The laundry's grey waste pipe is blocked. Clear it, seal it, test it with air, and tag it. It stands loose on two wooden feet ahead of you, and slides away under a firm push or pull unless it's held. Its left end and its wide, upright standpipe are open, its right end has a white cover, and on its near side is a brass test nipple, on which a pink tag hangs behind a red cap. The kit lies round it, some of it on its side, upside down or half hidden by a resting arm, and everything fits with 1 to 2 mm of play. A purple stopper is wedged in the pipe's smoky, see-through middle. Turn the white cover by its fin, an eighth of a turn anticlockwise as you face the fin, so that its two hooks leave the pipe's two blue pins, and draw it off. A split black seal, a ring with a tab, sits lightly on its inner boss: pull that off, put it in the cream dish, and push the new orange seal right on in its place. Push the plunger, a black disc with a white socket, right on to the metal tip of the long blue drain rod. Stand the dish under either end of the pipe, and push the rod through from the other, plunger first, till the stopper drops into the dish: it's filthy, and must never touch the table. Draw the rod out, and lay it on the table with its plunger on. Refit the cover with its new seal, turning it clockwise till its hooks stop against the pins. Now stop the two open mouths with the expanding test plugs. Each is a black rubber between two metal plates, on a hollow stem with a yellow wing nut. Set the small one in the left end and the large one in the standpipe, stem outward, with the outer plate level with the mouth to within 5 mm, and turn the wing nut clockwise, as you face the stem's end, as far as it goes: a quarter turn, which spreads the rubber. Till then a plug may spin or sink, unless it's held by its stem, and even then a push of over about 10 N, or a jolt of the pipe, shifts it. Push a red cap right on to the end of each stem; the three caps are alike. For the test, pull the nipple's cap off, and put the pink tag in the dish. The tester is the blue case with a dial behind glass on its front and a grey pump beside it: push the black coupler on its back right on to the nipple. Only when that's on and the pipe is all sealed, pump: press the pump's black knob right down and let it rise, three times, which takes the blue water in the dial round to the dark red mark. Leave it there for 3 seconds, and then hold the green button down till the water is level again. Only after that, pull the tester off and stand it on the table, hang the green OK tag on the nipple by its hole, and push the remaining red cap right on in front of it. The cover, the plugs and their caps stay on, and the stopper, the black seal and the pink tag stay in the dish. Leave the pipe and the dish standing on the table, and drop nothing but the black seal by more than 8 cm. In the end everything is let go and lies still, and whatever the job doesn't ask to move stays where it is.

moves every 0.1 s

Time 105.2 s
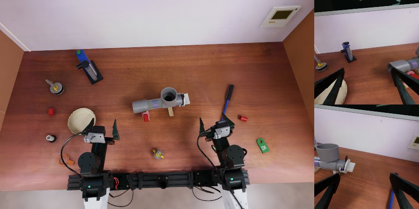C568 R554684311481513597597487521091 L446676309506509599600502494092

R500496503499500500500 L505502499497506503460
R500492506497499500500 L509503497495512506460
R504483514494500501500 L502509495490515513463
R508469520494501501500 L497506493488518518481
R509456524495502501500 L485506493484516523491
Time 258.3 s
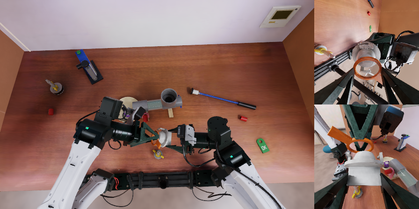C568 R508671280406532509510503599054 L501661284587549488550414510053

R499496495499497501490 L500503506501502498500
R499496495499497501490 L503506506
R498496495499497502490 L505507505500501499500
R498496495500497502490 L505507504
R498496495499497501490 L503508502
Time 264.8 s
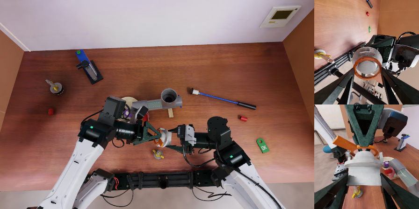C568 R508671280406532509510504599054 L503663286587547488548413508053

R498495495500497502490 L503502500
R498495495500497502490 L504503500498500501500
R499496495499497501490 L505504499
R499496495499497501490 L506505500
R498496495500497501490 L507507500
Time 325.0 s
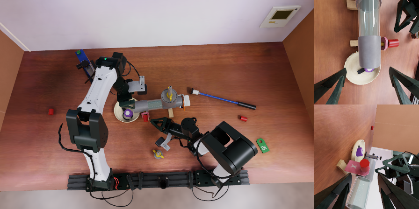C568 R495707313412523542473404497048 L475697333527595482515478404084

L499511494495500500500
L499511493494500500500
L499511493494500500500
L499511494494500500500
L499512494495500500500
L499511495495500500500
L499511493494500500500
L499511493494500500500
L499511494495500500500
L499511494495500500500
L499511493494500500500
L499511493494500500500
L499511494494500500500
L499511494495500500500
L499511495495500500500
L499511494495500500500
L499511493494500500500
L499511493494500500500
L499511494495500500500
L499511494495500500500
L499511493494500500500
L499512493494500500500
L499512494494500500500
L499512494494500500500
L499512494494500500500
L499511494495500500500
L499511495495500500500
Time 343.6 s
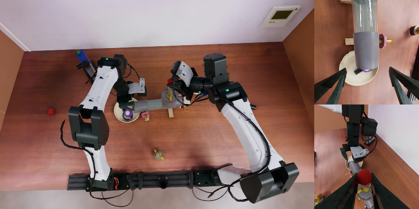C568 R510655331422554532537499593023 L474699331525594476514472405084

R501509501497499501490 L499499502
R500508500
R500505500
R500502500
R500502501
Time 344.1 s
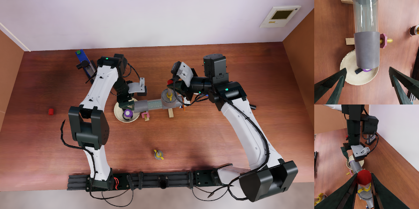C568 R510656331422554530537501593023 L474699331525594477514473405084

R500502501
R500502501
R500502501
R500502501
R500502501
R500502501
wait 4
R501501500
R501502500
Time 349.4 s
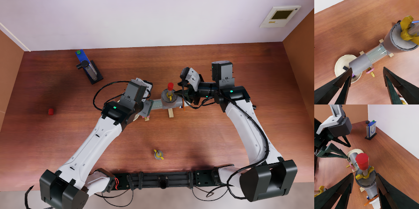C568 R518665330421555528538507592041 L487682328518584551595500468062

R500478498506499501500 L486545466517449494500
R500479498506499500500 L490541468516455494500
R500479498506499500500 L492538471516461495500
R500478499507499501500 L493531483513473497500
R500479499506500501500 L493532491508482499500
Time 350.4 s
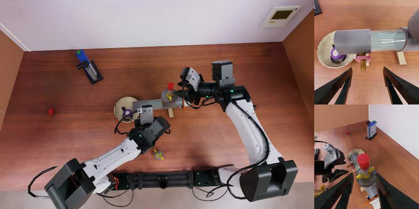C568 R518665330421555527537507593041 L488703318494574567599497512062

R500480499506500501500 L492505497502498501500
R500481499506500501500 L493505497502498501500
R500481499506500501500 L492505496501498502500
R500481499506500501500 L492504496501498502500
R500481499506500501500 L492504496501498502500
R500481499506500501500 L492504496501498502500
R500481498506500501500 L492504496501498502500
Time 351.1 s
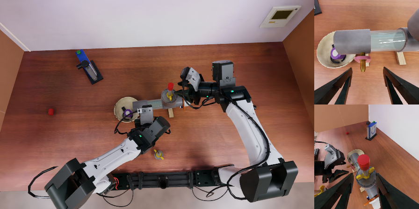C568 R518664330421554528537506593041 L488703318495574567599496512062

R500483499505500500500 L492504497501498502500
R500488500504500500500 L492504496501498502500
R499492501 L493504497
R499493500 L494504497
R500493500 L494504497
R500493500 L494503497
R499493500 L494504497
R499493500 L494504497
R500493500 L494504497
R500493500 L494504497
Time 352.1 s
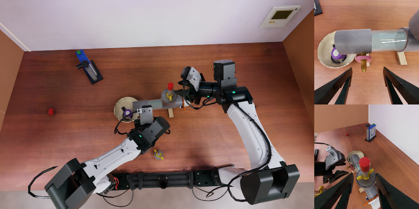C568 R518662329421553529537504593041 L488704318494574567599497513062

R499493500 L494504497
R499493500 L496502498
R500493500 L498499499
R500493501
R499493500 L500498501
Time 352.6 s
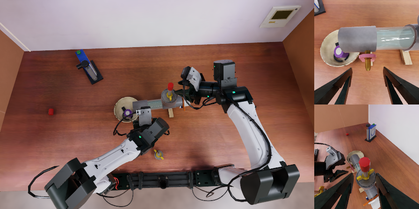C568 R518662329421553529537504593041 L486705317491574567599499514062

R499493500 L500498501
R500493500 L501498500
R500494501 L501501503
R499493500 L500505507501502500500
R499494500 L499509510
R500494500 L496514510499502503500
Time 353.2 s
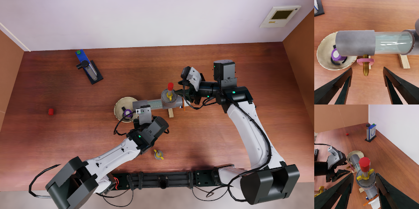C568 R518662329421553529537504593041 L486705320493572569599496515062

R500494500 L497514509498503503500
R499493500 L499512507498503502500
R499493500 L500509504498503502500
R500494500 L501509503498503501500
R500494500 L500509503498503501500
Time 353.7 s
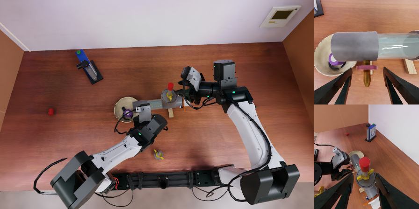C568 R518662329421553529537504593041 L485708323491571570599497515062

R499493500 L499510504497502500500
R499493500 L500510504497502500500
R500493500 L501509503497502500500
R500493500 L502507501497503500500
R499493500 L502506500498503500500
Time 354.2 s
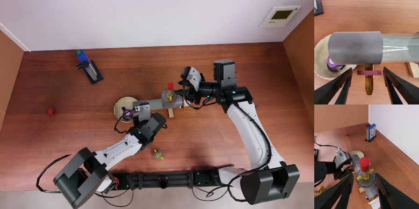C568 R518662329421553529537504593041 L485710325491571570599497516062

R499493500 L503504500498503500500
R500493500 L502505499497503501500
R500494500 L502505499497503501500
R499494501 L502504499497503500500
R499493500 L502504499498503500500
R500493500 L502504499498503500500
R500494500 L502504499498503500500
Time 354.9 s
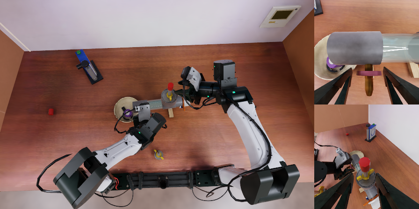C568 R518662329421553529537504593041 L485710325491571570599497516062

R499493500 L503503499497503500500
R499493500 L503503499498503500500
R499493500 L503503499498503500500
R500493501 L502503499498502500500
R500493501 L503503499498503500500
R500494500 L503503499498503500500
R500495500 L502503499498502500500
R500495500 L502503499498502500500
R500495500 L503503499498503500500
R500495500 L503503499498503500500
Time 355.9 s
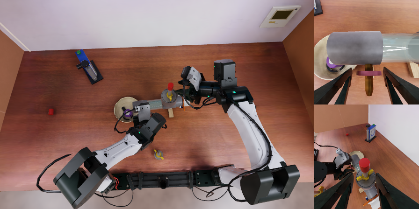C568 R518661330421553530537503593041 L485710325491571570599497516062

R499496500 L503503499498503500500
R500497500 L502503499498502500500
L502503499498502500500
L502503500498502500500
L502503500498502500500
L502503500498502500500
L502503500
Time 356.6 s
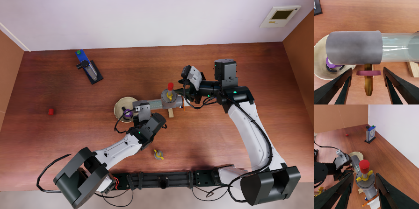C568 R518660330420552531537502593041 L485711325491571570599497516062

L502502500498502500464
L502502500498502500464
L502500500499501500483
L501500500499501500491
L501500500499501500491
L501500500499501500491
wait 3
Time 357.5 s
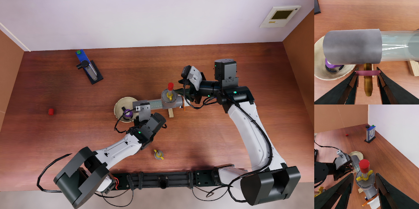C568 R519660330421553531537502593041 L485711324492572569599498514036

hold
L503497498500500499490
L505493496501500498490
L505493493
L505493490501500497490
L505493488502499497490
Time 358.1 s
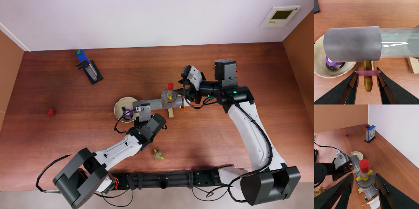C568 R519660330421553531537502593041 L485711323492573568599498513036

L504494486502499497490
L503494485503498497490
L503494484503498498490
L500492481503497497490
L498490479503496496490
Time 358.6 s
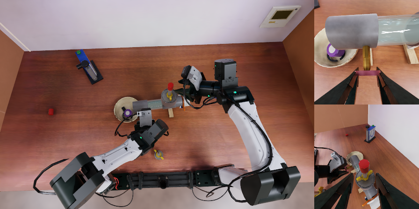C568 R519660330421553531537502593041 L486711316493574566599498513036

L491481469504494494490
L485473461505491492490
L484465454504491489490
L487461453504490486490
L487470463497489484490
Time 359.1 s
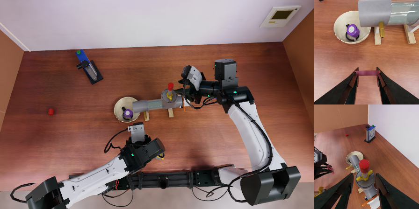C568 R519660330421553531537502593041 L478704296492579561599497517036

L488478475491487483490
L491486495484482478490
L494490509480478473490
L493490518478474471490
L493489521478475470490
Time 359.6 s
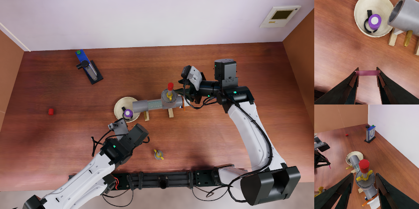C568 R519660330421553531537502593041 L467702296496593537584482552036

L493489524478475470490
L493489525478475470490
L492488527479475470490
L492487529480474470490
L490488531481473472490
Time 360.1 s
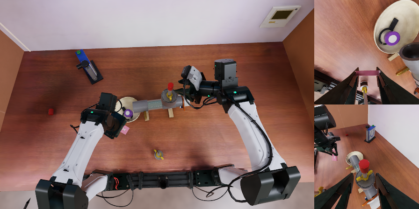C568 R519660330421553531537502593041 L457702304519598507545485588036

L489489533482472473490
L494496540485476478490
L498503546488479483490
L508512553493485489490
L513517556495490494490
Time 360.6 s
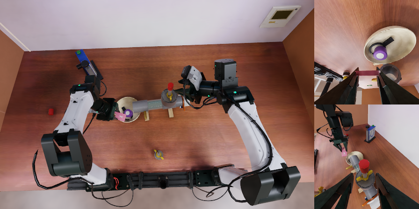C568 R519660330421553531537502593041 L453706319540591493517500599036

L516516553498493496490
L517515551500495498490
L517510540501497498490
L514507534
L511502524
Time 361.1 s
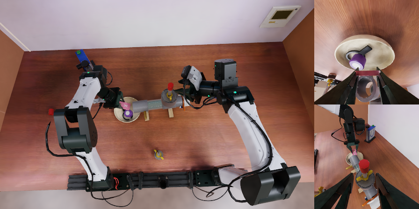C568 R519660330421553531537502593041 L457714334543590492513503599036

L509500519
L508498514
L508497511
L508497509
L508497509
L507497509
L507497509
L507497509
L507497509
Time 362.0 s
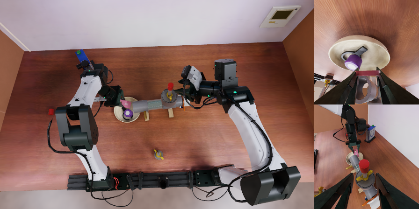C568 R519660330421553531537502593041 L457714336543590492512503599036

L507497509
L506498506
L505499505
L504499505
L504499505
L505499504
L504499505
L504499504
L504499504
L504499505
L505499505
L504499505
L504499505
L504499505
L504498505
L504498505
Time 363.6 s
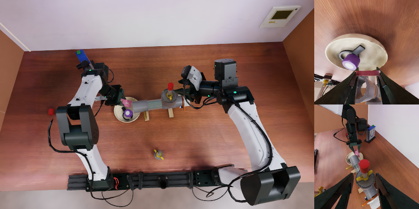C568 R519660330421553531537502593041 L458714337543590493512502599036

L504499504
L503499503
L503499503
L505504500499500500490
L507508497497500500490
L508513497
L508515498
L506514496499499500522
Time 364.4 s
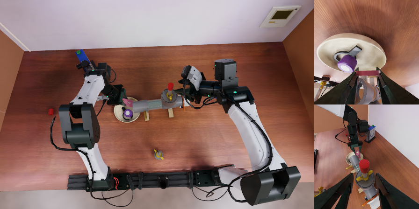C568 R519660330421553531537502593041 L460716339543590494513501599039

L506513493498499499522
L502502495499499499514
L499489500502499500500
L496481501
L493474502502500500500
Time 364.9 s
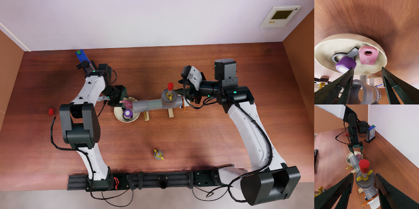C568 R519660330421553531537502593041 L460717338544590493512502599056

L491461503503500500500
L489452505505500500500
L493443504508504500500
L498436503510508500500
L504445495515520498485
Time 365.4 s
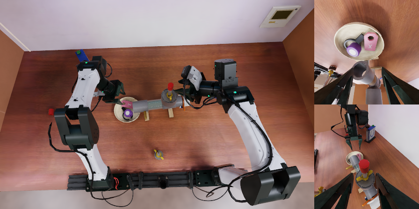C568 R519660330421553531537502593041 L458702337544589490516503599053

L507459488518529497485
L510475480520539495492
L515484475522545495500
L518491468522549494500
L519493467522551493500
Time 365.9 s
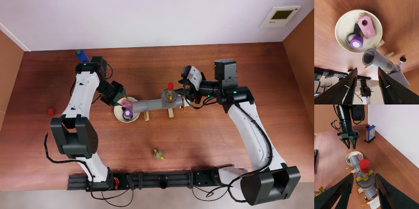C568 R519660330421553531537502593041 L463695331545589488557482580042

L518493469523551492500
L518493469524551492500
L519493469524551491500
L519492469525551491500
L519493469525550490500
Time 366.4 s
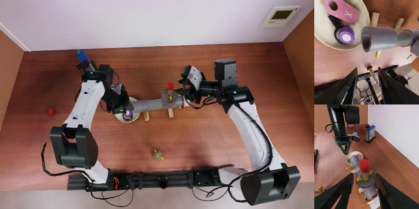C568 R519660330421553531537502593041 L471695320545587483588460526042

L518494468524550490500
L518494468524550489500
L518495468524550488500
L518495468525550487500
L518495468525549487500
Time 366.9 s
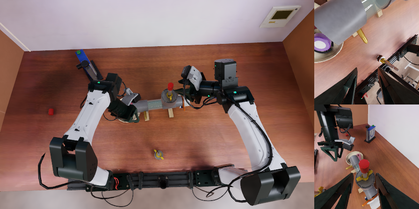C568 R519660330421553531537502593041 L479694309545587478578450462042

L518495468524549486500
L518495468524549486500
L518496468524549485500
L518496467524548485500
L518496467524548484500
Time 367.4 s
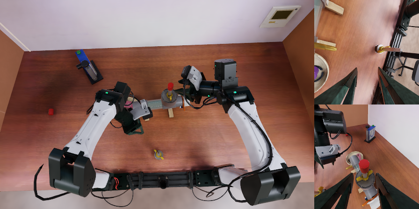C568 R519660330421553531537502593041 L486693296544586474532458415042

L518497467523548484500
L518497468523547483500
L517498469522547482500
L517497469521545482500
L517498469520544483500
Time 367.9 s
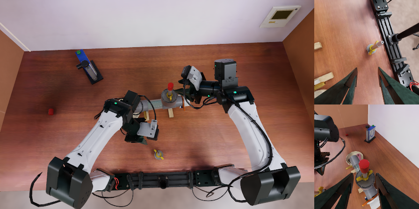C568 R519660330421553531537502593041 L494692284544585470473481406042

L516501471516535486500
L514504474512526488500
L511508479507516492500
L509510482503509495500
L505508486501505497500
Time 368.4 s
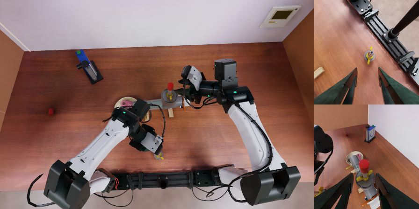C568 R519660330421553531537502593041 L499695278544584469447497416042

L502504488500502497500
L501501491
L501499491
L500498492
L500498492
L500498492
L500499492
L500499492
L500498492
L500498492
L500498492
L500498492
L500498492
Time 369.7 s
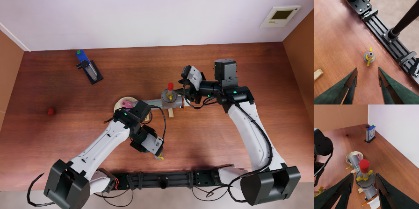C568 R519660330421553531537502593041 L499696277544584469446497416042

L500498492
L500498494
L500499496
L500500498
hold
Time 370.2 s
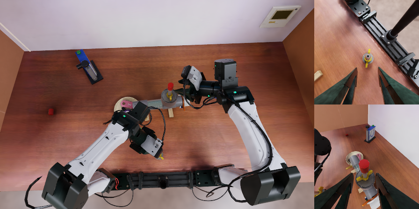C568 R519660330421553531537502593041 L499696275546583469445498416042

hold
L502503498500504500500
L504505496501508500500
L508511494501513500500
L510516495500515500500
L508515497500513500500
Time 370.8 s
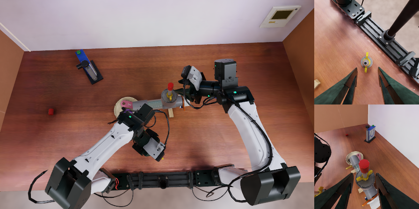C568 R519660330421553531537502593041 L501699272542583463436498423042

L507512498500509500500
L507510499501506500500
L507511499500504501500
L505511498499503502500
L502511497498502502500
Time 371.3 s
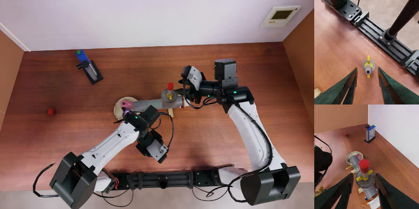C568 R519660330421553531537502593041 L504701271541583462431501428042

L501512497498502502500
L501513496498502502500
L501513495498502502500
L500510496498501502500
L499508498498500503500
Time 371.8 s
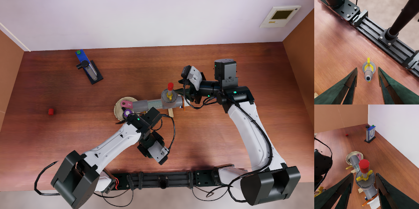C568 R519660330421553531537502593041 L505703270540583462429501429042

L499507499497500503500
L499507499497500503500
L499507499498500502500
L499505500
L499505499
L499505499
L499505499
L499505499
L499505499
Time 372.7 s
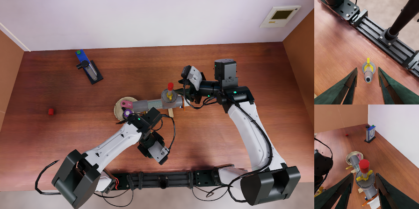C568 R519660330421553531537502593041 L505704270540583461429500429042

L499505499
L499504500
L499502500
hold
hold
hold
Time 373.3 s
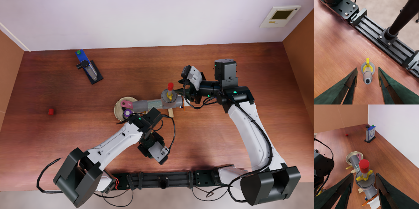C568 R519660330421553531537502593041 L505705270539583460429499429042

R500501500 L503497503501499500466
R500501499 L505494507502499499466
L505494507502499499485
L505495507502500499494
L505494507502500499494
L505494507502500499494
L505489507503499498490
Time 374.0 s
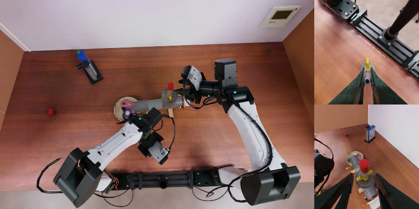C568 R519660330421553531537502593041 L505705270539583460430499429014

L505483506504499497490
L505473506504500497490
L504463506504500497490
L504452511504495496490
L503446515503490496490
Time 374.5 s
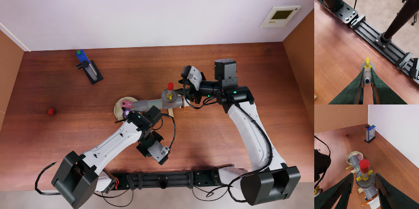C568 R519660330421553531537502593041 L504698269537583458431494428014

L494456516496478500490
L487468518490468503490
L481478522486461505490
L480482524484458505490
L479487525481456505490
